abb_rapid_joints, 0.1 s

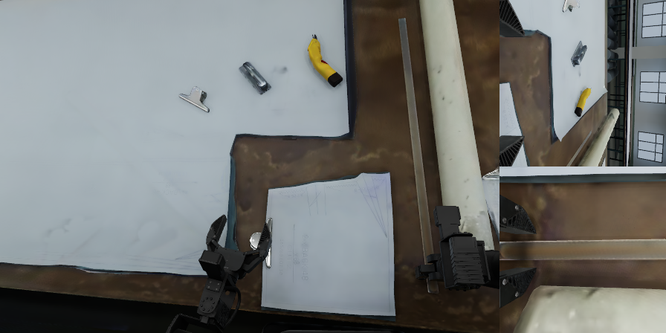R joints -20 -63 42 -119 -139 44 -79, 281 -246 15, 0 0 -100, 1 -100 0, 43. L joints 45 14 5 -147 14 23 -1, 377 216 167, 96 -16 -25, -15 -99 4, 108. Camera 151 3 990, 39 24 -89, 10 -97 -22
T_ROB_R: MoveAbsJ [-20.2,-63.3,42.0,-119.2,-138.7,44.3,-79.4], vmax, fine, tool0;
T_ROB_R: g_MoveTo 43.0;
T_ROB_L: MoveAbsJ [44.6,13.5,4.8,-147.4,14.1,22.8,-1.0], vmax, fine, tool0;
T_ROB_L: g_MoveTo 108.0;

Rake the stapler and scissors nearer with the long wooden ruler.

T_ROB_R: MoveAbsJ [-22.9,-64.3,45.8,-119.0,-138.2,43.1,-77.5], vmax, fine, tool0;
T_ROB_R: g_MoveTo 42.3;
